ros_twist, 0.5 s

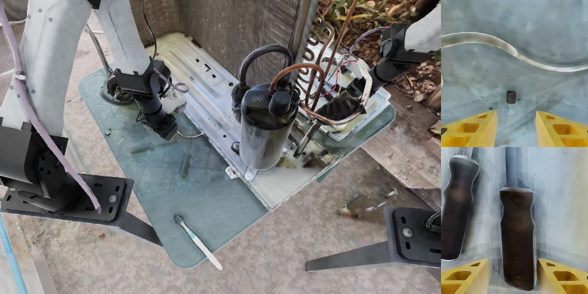R 473 -287 31, 19 27 -94, 78 -62 -2, 36. L 282 278 29, -2 0 -100, -45 -89 1, 29. Camera -89 7 722, 44 12 -89, 13 -99 -7

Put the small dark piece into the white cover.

right_twist: {linear: {x: -0.003, y: 0.000, z: -0.001}, angular: {x: 0.00, y: 0.02, z: 0.00}}
right_gripper: {position: 0.035}
left_twist: {linear: {x: -0.003, y: 0.000, z: -0.004}, angular: {x: 0.00, y: 0.00, z: 0.00}}
left_gripper: {position: 0.027}
